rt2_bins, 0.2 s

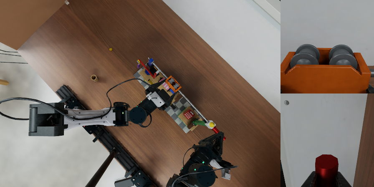R 382 -207 277, 97 0 -26, -26 0 -97, 16. L 385 47 260, 100 -5 -3, -5 -100 1, 61. Camera 236 56 911, 7 8 -99, 72 -69 -1

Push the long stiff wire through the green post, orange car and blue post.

0 128 127 128 128 128 126 167 128 128 128 128 128 128 45
